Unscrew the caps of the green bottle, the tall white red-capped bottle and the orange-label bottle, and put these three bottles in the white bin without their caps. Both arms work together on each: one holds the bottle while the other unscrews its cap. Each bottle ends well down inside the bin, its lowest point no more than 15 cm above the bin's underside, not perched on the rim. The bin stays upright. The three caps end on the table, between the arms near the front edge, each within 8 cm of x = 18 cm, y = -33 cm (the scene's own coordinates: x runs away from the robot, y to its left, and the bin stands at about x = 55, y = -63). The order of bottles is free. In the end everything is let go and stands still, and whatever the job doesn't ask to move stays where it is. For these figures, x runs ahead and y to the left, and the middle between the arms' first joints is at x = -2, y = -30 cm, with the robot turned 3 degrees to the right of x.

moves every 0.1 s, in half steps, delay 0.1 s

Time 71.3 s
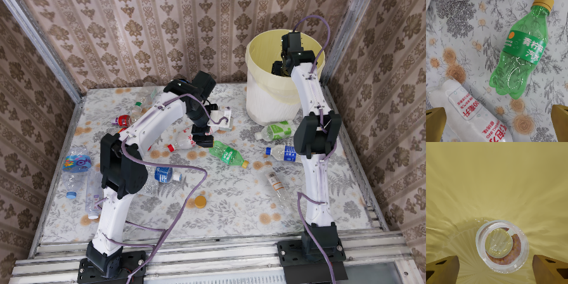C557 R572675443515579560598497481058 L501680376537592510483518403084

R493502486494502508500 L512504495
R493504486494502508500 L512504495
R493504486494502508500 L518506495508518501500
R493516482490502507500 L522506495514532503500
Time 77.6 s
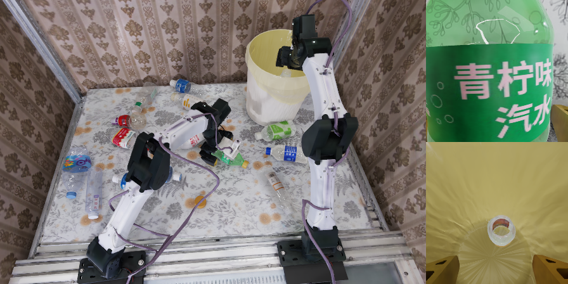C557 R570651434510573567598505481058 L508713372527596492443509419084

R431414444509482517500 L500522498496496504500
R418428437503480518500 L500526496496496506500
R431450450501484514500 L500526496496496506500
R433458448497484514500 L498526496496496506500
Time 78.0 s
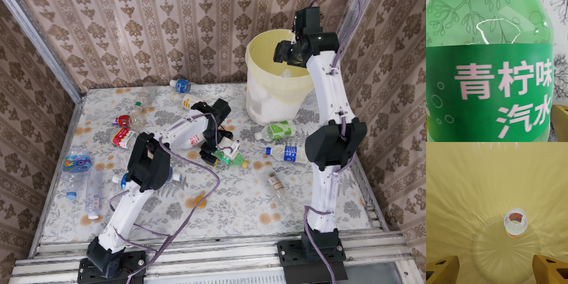C557 R563640426500571570598512487058 L508713372527596492443509419084

R434460442495484516500 L498526496496498506500
R428452433495482518500 L500526496496498506500
R438446442501484514500 L500526496496498506500
R436434438505482516500 L498526496496498504460
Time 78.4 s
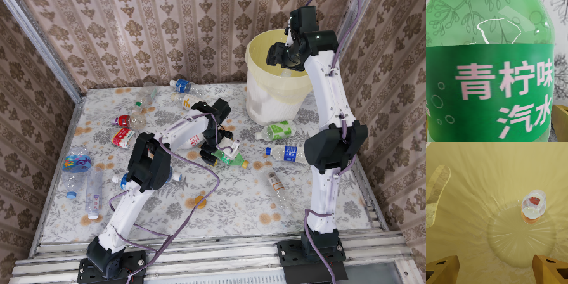C557 R555639419491575566598518492058 L508714372526596492443509418084

R434432434505482516500 L498526496496498504460
R426440427501480518500 L500524498498498504460
R437456444499484514500 L500520498498498504460
R438476440495484516500 L500510498500498502460
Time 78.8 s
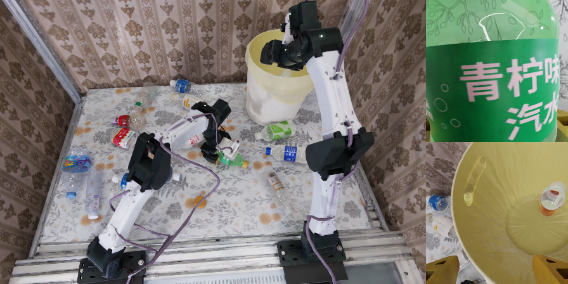C557 R547630411481573566597525500058 L508714371526596491443507418059

R438486432495484518500 L498500498500498502460
R431486421497482522500 L496490496502498500490
R425478423504480524500 L495464492506498498490
R422474435510482529500 L491438487508498497490
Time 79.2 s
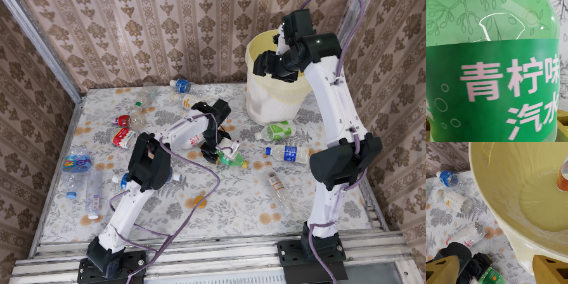C557 R540634399473578556595531502058 L508714371526596491443508418059

R423482443512482529500 L487414483510498495490
R438480466512486525500 L493410492512498493490
R436480468512486525500 L494388500517496487490
R434482464512486525500 L498372504521496483490
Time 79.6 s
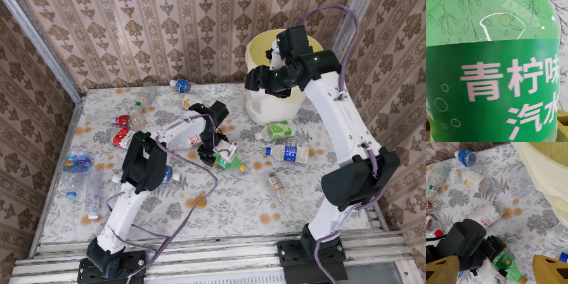C557 R533637388462577551591541507058 L505711367525596490443506418058

R427492447510482527500 L494364502521494481490
R438480460512484525500 L496380506519494483490
R438476462514486527500 L491398509515492479490
R434480462512486527500 L485414509512490473490
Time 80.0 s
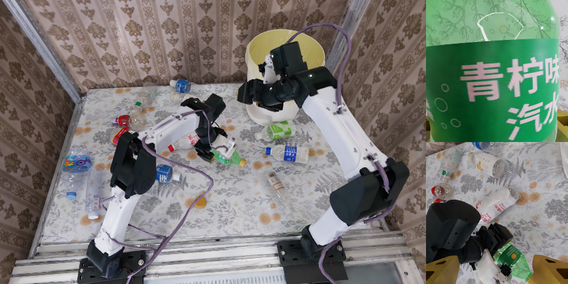C557 R526641379453575547587548510058 L504700366529595496443514419058

R427492445508484529500 L480422505510488469490
R436482460510486525500 L485420515512488471490
R438482460510486527505 L486416525512484463490
R437482458510486529505 L488418527513484457490
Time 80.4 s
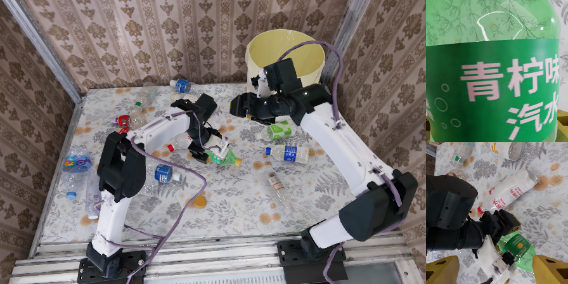C557 R519645370444572542582556513059 L500697364535593496447516417058

R431490448508484529500 L483424521511482455490
R435484454508484527500 L476420527511480449490
R442478464510486527500 L476412531514478441490
R457470483481520541500 L474408530512478435490
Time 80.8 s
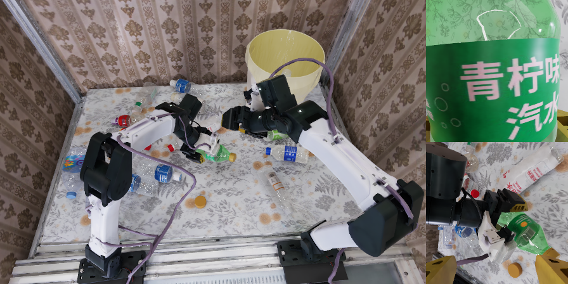C557 R512650361436568537576563516062 L494696364549587498457522412058

R468466494448552555500 L474406534514476433490
R474462504422576565500 L476404535516478431490
R478464505407588570500 L476402533516478431490
R480468503399592572500 L476400533516480431490
